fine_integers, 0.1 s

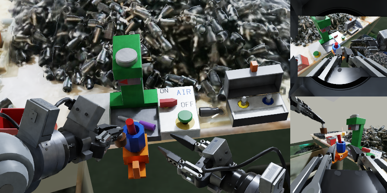R 523 -41 130, 69 73 0, 73 -69 -4, 43. L 513 58 205, 62 -54 -57, -65 -76 1, 12. Camera -4 -1 850, 68 0 -73, -8 -99 -7
52317,-4142,12992,-17460,-7073,-17100,4278,51303,5759,20542,23755,-8653,12311,1157

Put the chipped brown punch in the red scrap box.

52357,-4003,13297,-17468,-7114,-17110,4396,52019,11721,19929,24577,-7332,12856,0
